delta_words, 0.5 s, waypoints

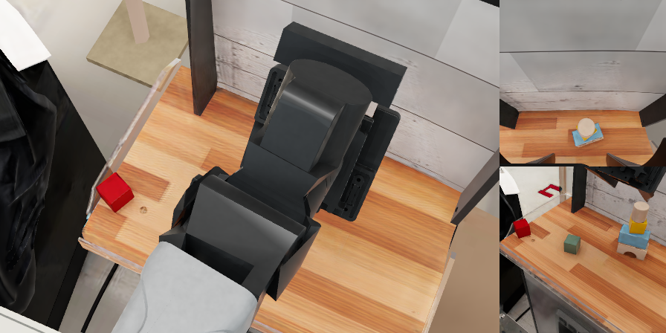R 64 607 255, 33 66 67, 90 0 -43, 60. Camera 780, 0 93 38, 100 0 0

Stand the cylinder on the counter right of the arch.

R right 10 down 28 away 7 tipnear 1 ccw 1 tipleft 1 close 1
